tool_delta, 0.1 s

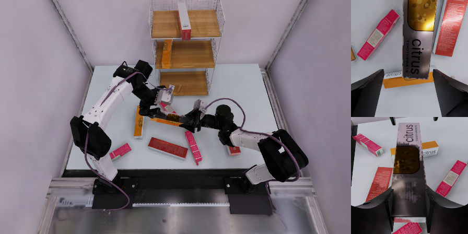R 21 780 433, -97 7 23, 24 1 97, 39. L -105 737 476, 51 86 -3, -20 8 -98, 78. Camera 947, -1 86 50, 100 2 0

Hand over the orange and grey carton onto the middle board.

R504502499495500501461 L471528462512505495501
